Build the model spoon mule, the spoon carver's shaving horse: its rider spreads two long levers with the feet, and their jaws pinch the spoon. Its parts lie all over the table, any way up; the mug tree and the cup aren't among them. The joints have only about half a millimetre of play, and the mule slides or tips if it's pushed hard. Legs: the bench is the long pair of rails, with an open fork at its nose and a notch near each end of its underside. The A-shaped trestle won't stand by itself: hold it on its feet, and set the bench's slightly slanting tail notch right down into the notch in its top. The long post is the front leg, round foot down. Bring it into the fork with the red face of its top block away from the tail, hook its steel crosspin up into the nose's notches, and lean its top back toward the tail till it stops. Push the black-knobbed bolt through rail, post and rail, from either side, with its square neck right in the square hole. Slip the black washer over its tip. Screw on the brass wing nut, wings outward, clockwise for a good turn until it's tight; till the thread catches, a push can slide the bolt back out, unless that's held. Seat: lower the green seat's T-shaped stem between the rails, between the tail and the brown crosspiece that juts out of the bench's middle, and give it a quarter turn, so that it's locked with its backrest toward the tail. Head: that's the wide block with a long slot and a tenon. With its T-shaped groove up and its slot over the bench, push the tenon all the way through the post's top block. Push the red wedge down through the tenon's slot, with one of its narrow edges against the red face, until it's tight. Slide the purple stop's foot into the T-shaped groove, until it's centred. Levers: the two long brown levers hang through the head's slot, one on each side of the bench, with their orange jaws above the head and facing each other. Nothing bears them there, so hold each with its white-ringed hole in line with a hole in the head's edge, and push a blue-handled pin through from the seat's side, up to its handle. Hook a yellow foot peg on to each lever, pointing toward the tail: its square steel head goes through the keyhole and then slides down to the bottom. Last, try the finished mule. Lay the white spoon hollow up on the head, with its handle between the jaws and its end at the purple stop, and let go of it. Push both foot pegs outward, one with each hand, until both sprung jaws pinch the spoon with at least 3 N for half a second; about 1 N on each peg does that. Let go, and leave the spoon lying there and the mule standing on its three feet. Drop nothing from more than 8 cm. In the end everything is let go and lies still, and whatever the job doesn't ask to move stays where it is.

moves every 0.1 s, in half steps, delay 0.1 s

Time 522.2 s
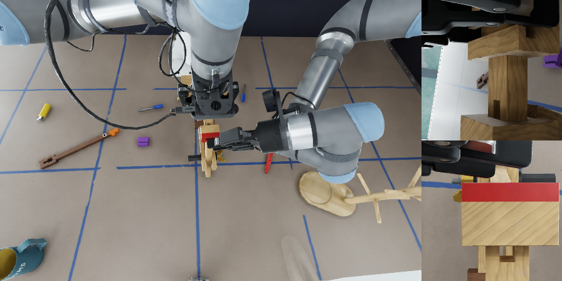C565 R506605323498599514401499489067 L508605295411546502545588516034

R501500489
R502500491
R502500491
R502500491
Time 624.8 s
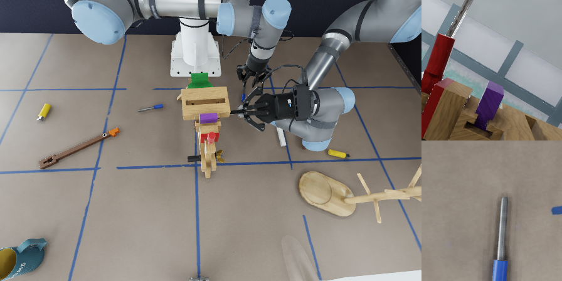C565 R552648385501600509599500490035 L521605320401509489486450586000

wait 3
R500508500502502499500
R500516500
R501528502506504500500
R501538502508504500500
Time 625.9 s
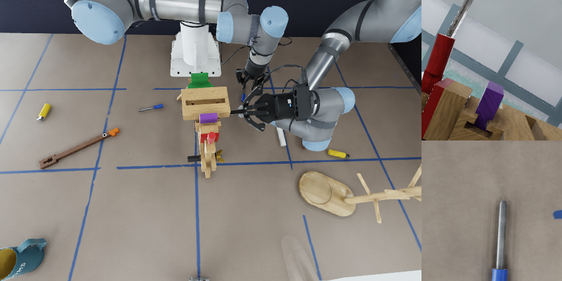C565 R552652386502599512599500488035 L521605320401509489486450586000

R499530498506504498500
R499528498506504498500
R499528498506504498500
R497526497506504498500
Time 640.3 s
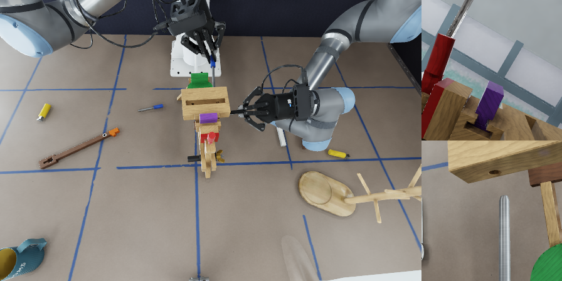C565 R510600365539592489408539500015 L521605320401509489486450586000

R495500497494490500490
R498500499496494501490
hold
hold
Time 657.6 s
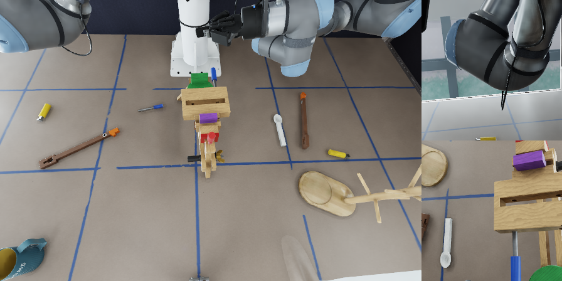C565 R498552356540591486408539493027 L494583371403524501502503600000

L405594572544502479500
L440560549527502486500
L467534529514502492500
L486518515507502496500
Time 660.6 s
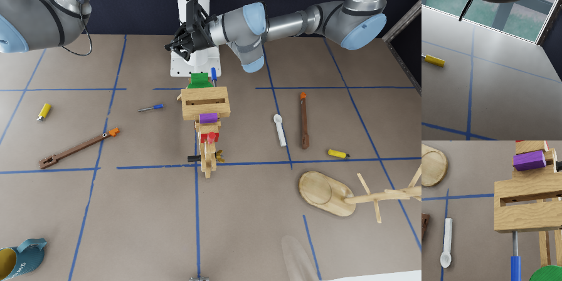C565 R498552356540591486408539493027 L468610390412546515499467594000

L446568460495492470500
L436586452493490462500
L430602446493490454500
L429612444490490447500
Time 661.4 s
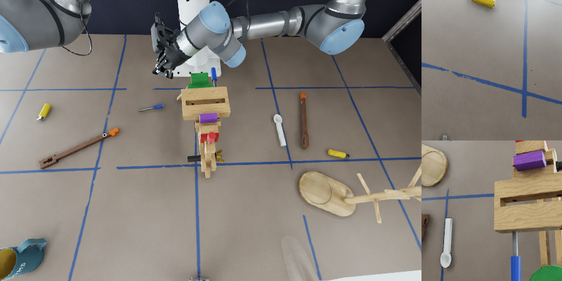C565 R498552356540591486408539493027 L454631379432574506482476595000

L483600465488502426500
L498586473490504426500
L511570480491506428500
L519554488494508431500
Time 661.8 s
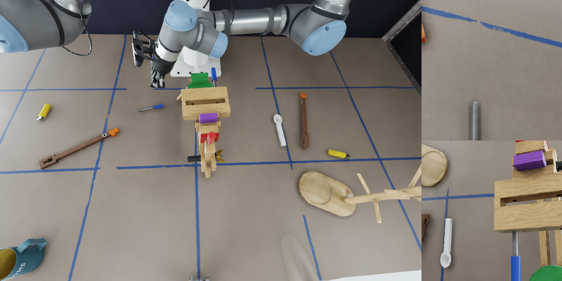C565 R498552356540591486408539493027 L451643374457590502476487596000

L527538492495510435500
L530524497495512441500
L532512501497512449500
L528506502498510459500
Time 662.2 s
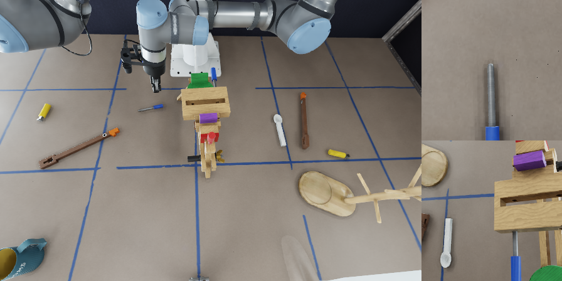C565 R498552356540591486408539493027 L454649373484599500477496597000

L521502502500508471500
L515500502501504481500
L509500502501502489500
L506502500500502494500
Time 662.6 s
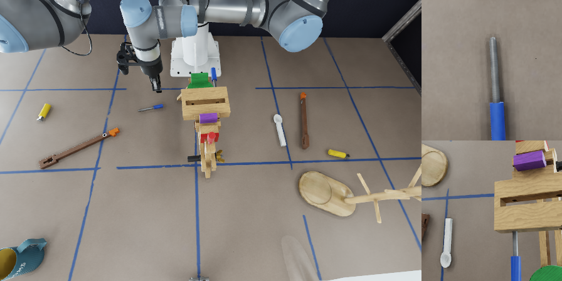C565 R498552356540591486408539493027 L456649373497600500480499598000

hold
hold
hold
hold
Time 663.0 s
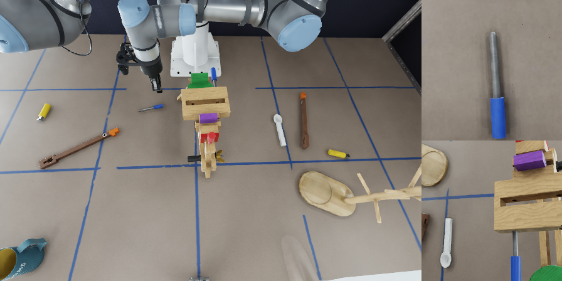C565 R498552356540591486408539493027 L457649373499600500481500598000

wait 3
L489522497499496498500
L467570493500492494500
L451616490500488492500
L449628490501488489500
L462602492500490492500
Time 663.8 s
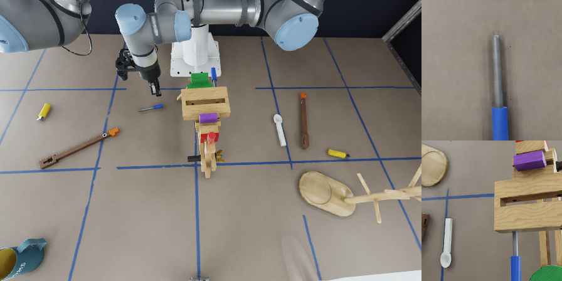C565 R498552356540591486408539493027 L454656372502600500479500598000

L476568497501494496500
L487536500
L494518500
L498508499
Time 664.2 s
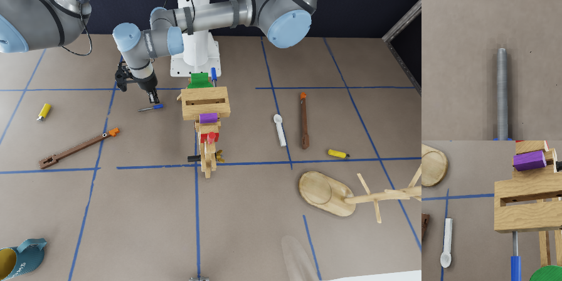C565 R498552356540591486408539493027 L450666372504600501476500597000

L498502501
hold
hold
hold
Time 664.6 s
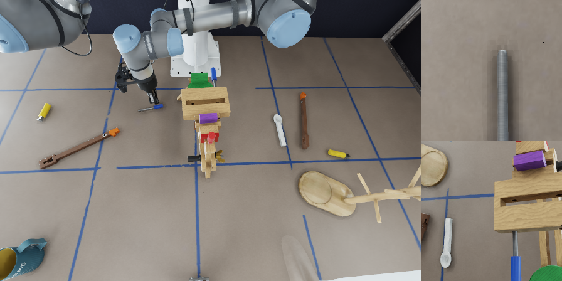C565 R498552356540591486408539493027 L450667372504600501475500597000

L500498500500500500535
L500498500500500500535
L500498500500500500535
L500500500500500500535
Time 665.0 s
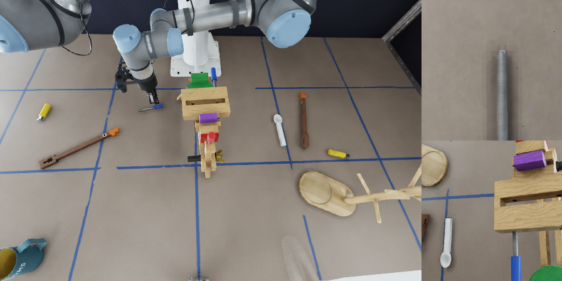C565 R498552356540591486408539493027 L450667372504600501475500597004

L500500500500500500527
L500500500499500498511
hold
hold
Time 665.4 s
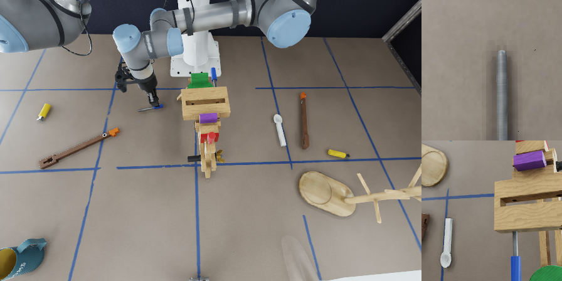C565 R498552356540591486408539493027 L450667372504600501475500597035

hold
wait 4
L500506500
L500512500
L502520499
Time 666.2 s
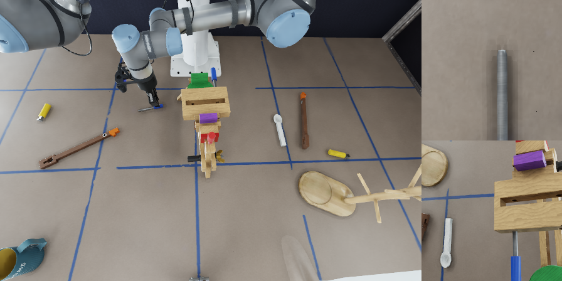C565 R498552356540591486408539493027 L450667372505600501475501597035

L500526500
L502530499
L502534499
L502528499
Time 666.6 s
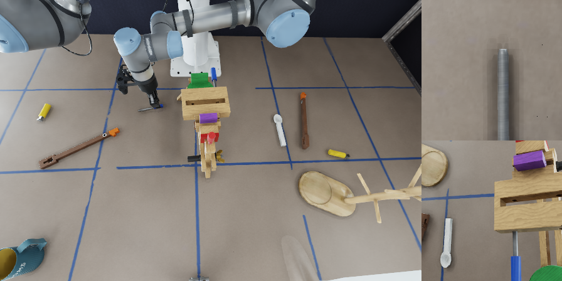C565 R498552356540591486408539493027 L450670372505600501475501597035

L500522500
L500518500
L500514500
L500508500
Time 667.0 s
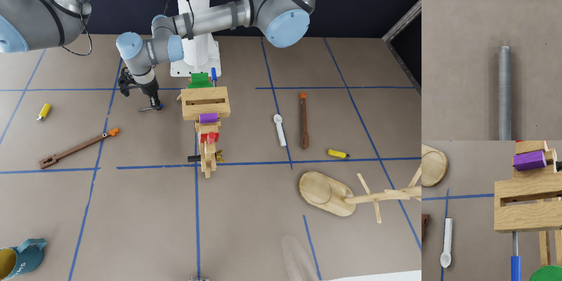C565 R498552356540591486408539493027 L451673372505600501475501597035

L500506500
L498502501501500502465
L498502501501500502465
L498500501501500502465
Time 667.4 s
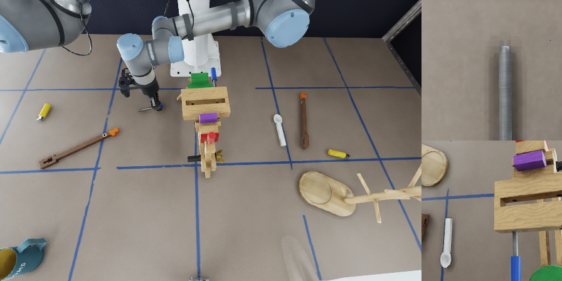C565 R498552356540591486408539493027 L450674372505600501475501597035

hold
L502502499500500500473
L504502499500500500485
L504502499500500500485
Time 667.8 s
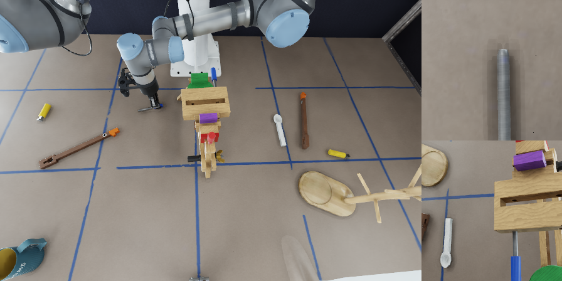C565 R498552356540591486408539493027 L450674372504600501475500597015

L504502499500500500485
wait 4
L502494499
L502486499
L502476499
L499468498
L497460497
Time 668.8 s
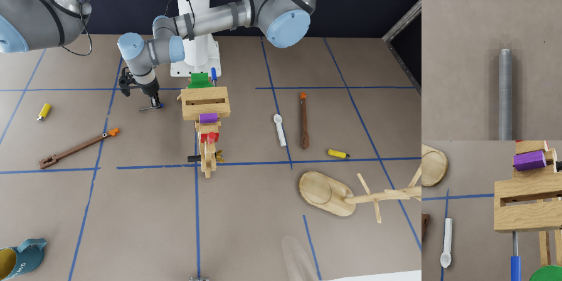C565 R498552356540591486408539493027 L451673372504600501475500597015

L499458496
L497458497
L499460498
L498464499
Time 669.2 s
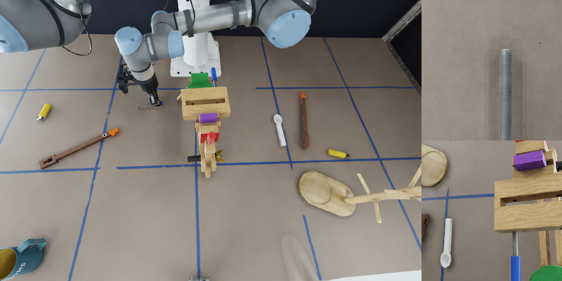C565 R498552356540591486408539493027 L451668372504600501475500597015

L498468499
L498478499
L499484496
L499490496
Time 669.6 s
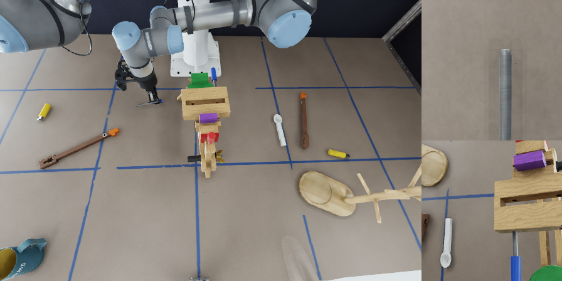C565 R498552356540591486408539493027 L450665372504600501475500597015

L499494496
L499496496
L498496499
L498496499
L498496499
L498496499
L498498499
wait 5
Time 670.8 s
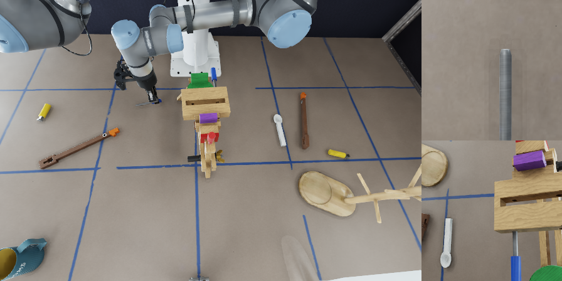C565 R498552356540591486408539493027 L450664372504600501475500597015

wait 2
R477502494
R416508485
R339510477
R273506480
R247498490
R299494497
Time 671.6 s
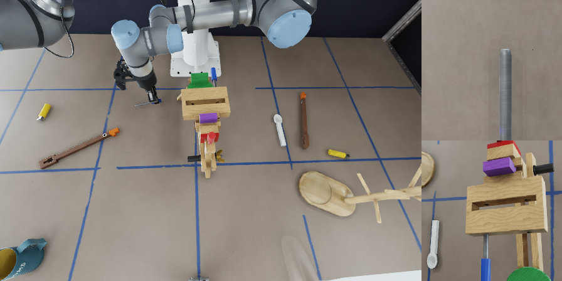C565 R482553354540591486408539493026 L450664372504600501475500597015

R342492508
R402494508
R442496507
R468498503
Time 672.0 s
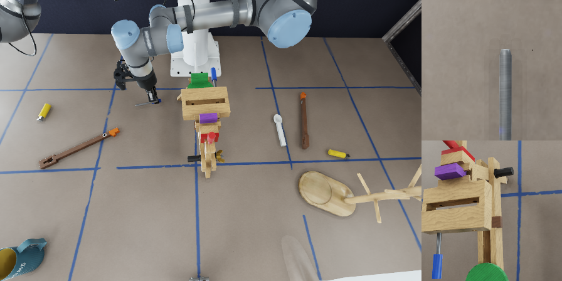C565 R461553354540591486408539493026 L450664372504600501475500597015

R484498503
R494500500
R500500500
R504500499
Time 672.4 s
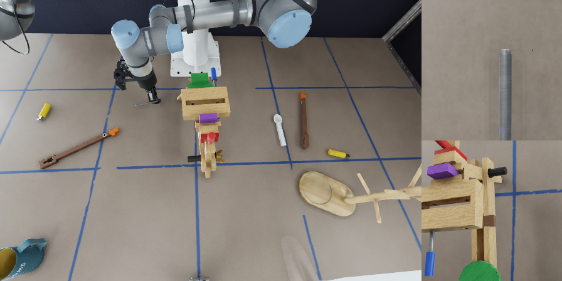C565 R457552354540591486408539493026 L450664372504600501475500597015

R506500500
R506500500
R506500500
R504500501
R502502499
R502500499
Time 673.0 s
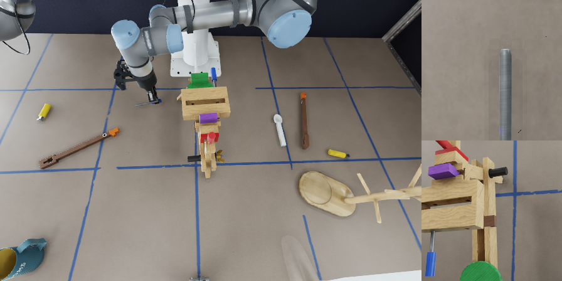C565 R458552354540591486408539493026 L450664372504600501475500597015

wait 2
L518480420487494491490
L565426247458484477490
L563426250460484477490
L551430287465488481490
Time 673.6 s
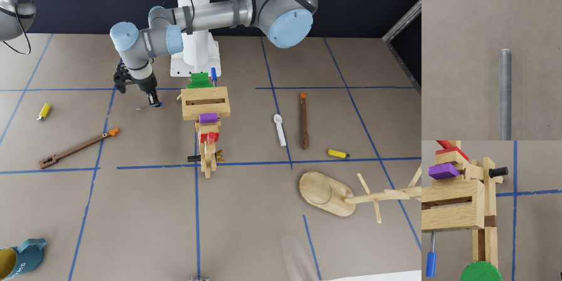C565 R458552354540591486408539493026 L453662362508600495473507596015

L593378203452482471490
L575398267462486476490
L561416313470488482490
L569404312469488480490
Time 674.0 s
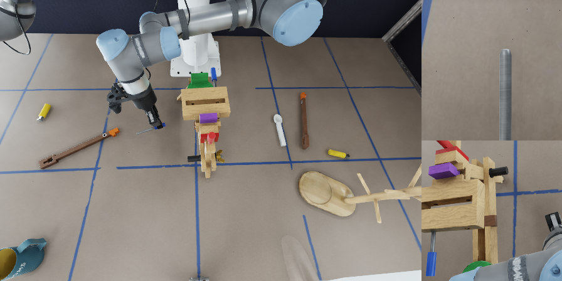C565 R458552354540591486408539493026 L462651331519596479469526591015

L549428369477492486490
L536444404483494491490
L520464442490498495490
L510478470495498497490
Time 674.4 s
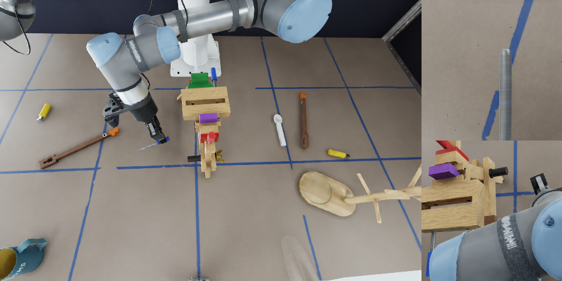C565 R458552354540591486408539493026 L469643314526592470467537587015

L504488484
L502492491
L499494496
L498496499
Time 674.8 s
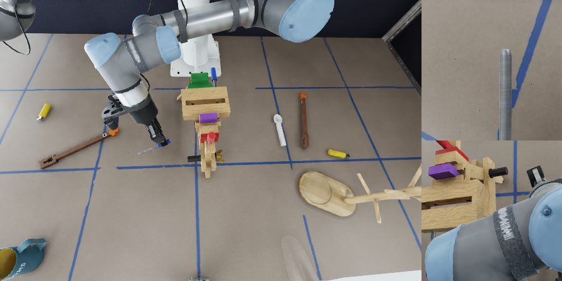C565 R458552354540591486408539493026 L470641311527591469467539586015

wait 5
L506496492499500498490
L511492482497500497490
L517486474494498495490
L521480465494498495490
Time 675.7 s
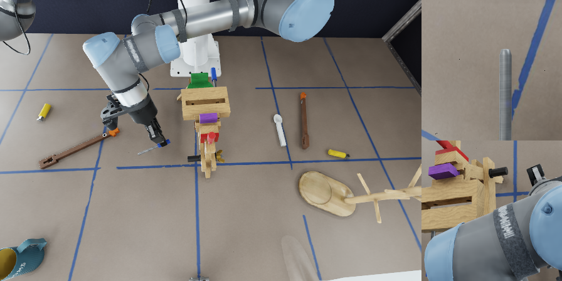C565 R458552354540591486408539493026 L470640310527591469467540586015

L522478462494498493490
L519480465494498495490
L521480465494498495490
L521478465494498495490
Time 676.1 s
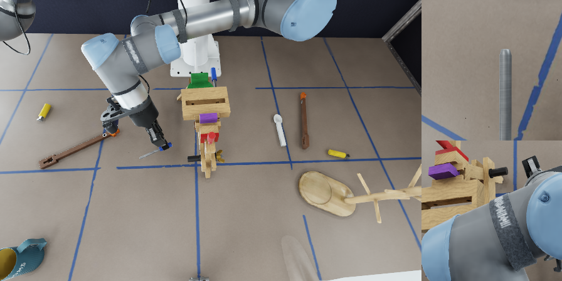C565 R458552354540591486408539493026 L472638306530590467467542585015

L523478464494498493490
L524476462494498493490
L520480469494498495490
L520480469494498495490
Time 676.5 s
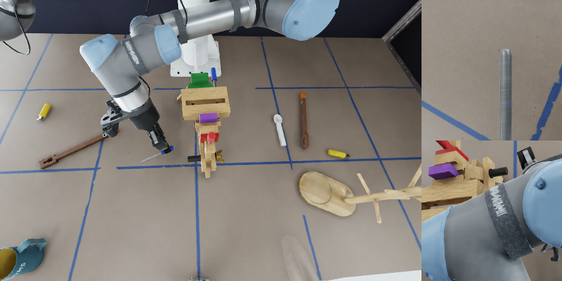C565 R458552354540591486408539493026 L475635302532588465467545583015

L519480467494498495490
L515484475496498495490
L519482471496498495490
L518480470496498495490
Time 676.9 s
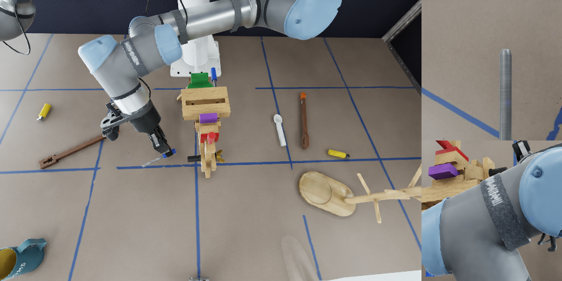C565 R458552354540591486408539493026 L477633299534587464467547582015

L521476467494498495490
L523474464494498493490
L521478471494498495490
L521478471494498495490
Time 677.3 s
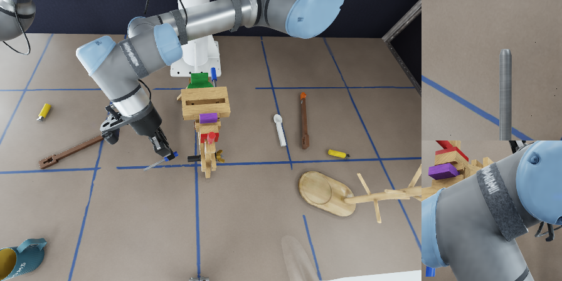C565 R458552354540591486408539493026 L479631295536585462468549581015

L520478469496498495490
L523476466496496493490
L525474463494496493490
L521478471496498495490
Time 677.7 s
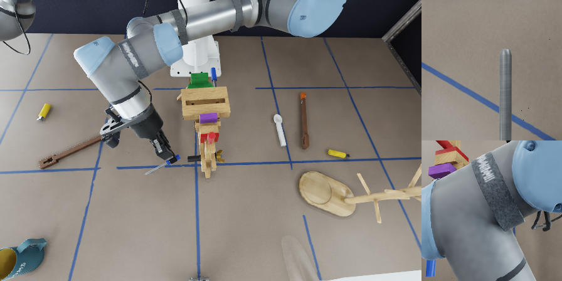C565 R458552354540591486408539493026 L481628292538584461468551579015

L521478471494498495490
L521476471494498495490
L516480476496498495490
L519478473496498495490
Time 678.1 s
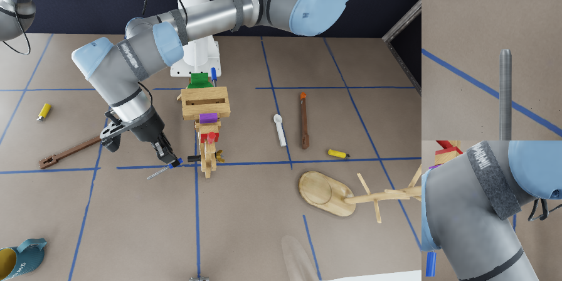C565 R458552354540591486408539493026 L484626289540582460468553578015

L521476473496498495490
L522474470496498493490
L524472468496498493490
L519476473496498495490
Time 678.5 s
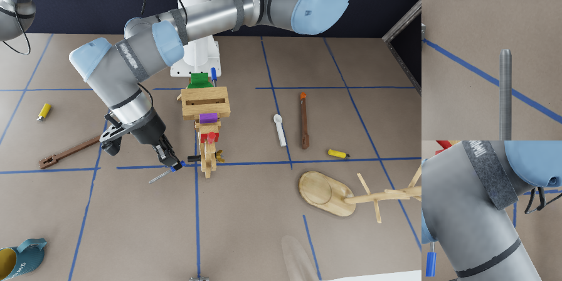C565 R458552354540591486408539493026 L486623285542581459469556577015

L521476473496500495490
L523474472496500495490
L525472472496500493490
L526470469496498493490
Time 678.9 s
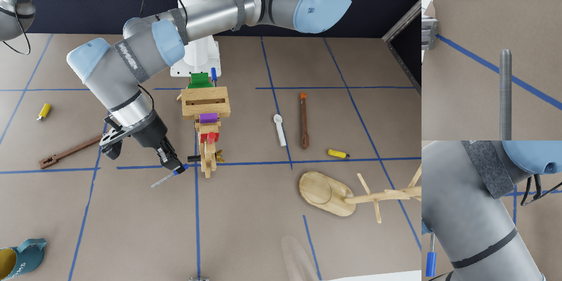C565 R458552354540591486408539493026 L489621282544579458469557576015

L520474475496498495490
L522474475496498495490
L522474475496500495490
L523470472496500495490
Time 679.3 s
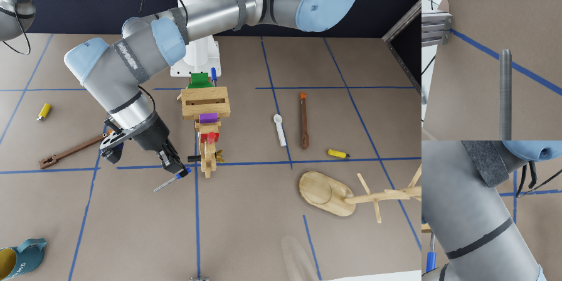C565 R458552354540591486408539493026 L491617279547577457470559575015

L525468472496500493490
L520472475496500495490
L520472475496500495490
L522472475498500494490
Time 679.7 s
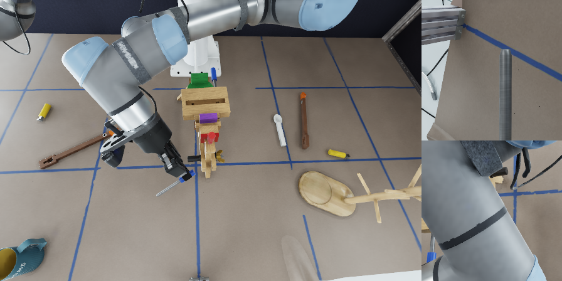C565 R458552354540591486408539493026 L494614276548576456472561574015

L519478480
L521474479498500494490
L523472479498500494490
L524468476498500494490
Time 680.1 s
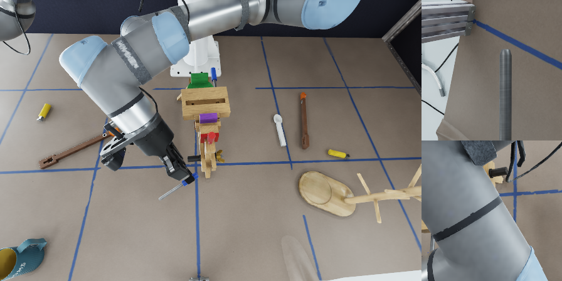C565 R458552354540591486408539493026 L496611274550574456473562574015

L526466474498500492490
L520472477
L520470477498500494490
L523470479498500494490
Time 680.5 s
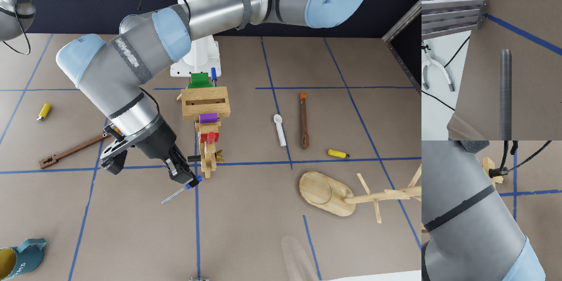C565 R458552354540591486408539493026 L499608271552573455474563573015

L524468476498500494490
L526464476498500494490
L519470480
L519468480498500494490
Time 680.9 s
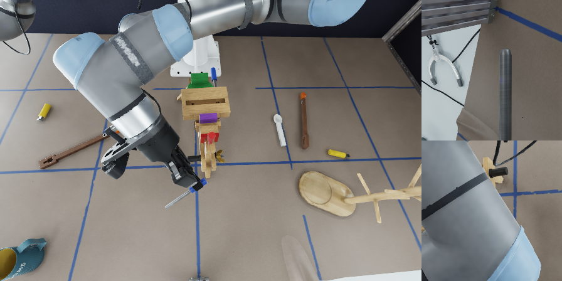C565 R458552354540591486408539493026 L501605269554571455476564573015

L519466480498500494490
L523464479498500494490
L527464477498500492490
L521470481
